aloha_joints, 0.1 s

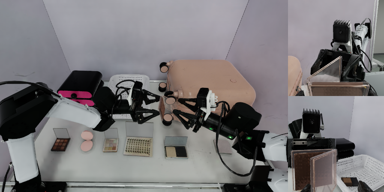R joints 49 57 21 43 -13 -5, 201 -121 305, 47 87 12, 87 -49 10, 51. L joints -51 110 56 76 48 -17, 202 -44 309, -18 -95 25, -98 19 1, 68. Camera -166 0 682, 75 1 -67, 1 -100 0
[-0.886, 1.923, 0.970, 1.327, 0.835, -0.300, 0.74, 0.848, 0.989, 0.359, 0.752, -0.226, -0.079, 0.56]

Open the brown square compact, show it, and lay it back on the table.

[-0.887, 1.913, 0.973, 1.318, 0.874, -0.303, 0.59, 0.625, 1.067, 0.410, 0.780, -0.619, 0.038, 0.26]
